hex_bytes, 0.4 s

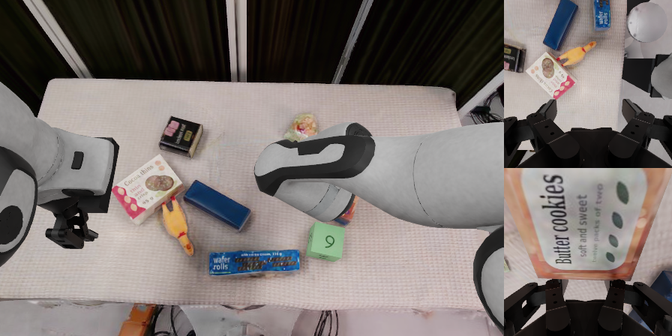R 72 823 324, -38 91 18, -39 1 -92, 48. L -238 546 153, 3 100 -1, -2 -1 -100, 85. Camera 852, 2 93 38, 100 -2 0

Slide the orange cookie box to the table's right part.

A7F8A76FB76FA5C62A6F7800800800800800800000
